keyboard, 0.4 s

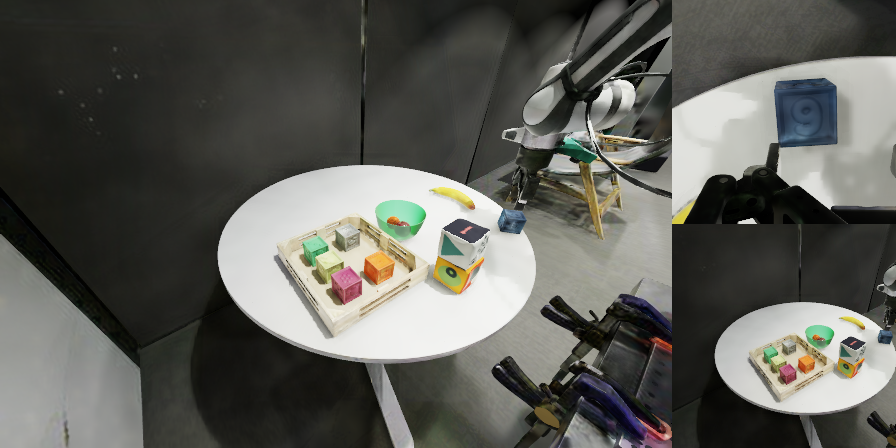R 521 373 627, 2 100 -3, -40 -2 -92, 80. Camera 476, -2 57 82, 100 4 0

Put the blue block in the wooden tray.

> d9 f4 w1 q1
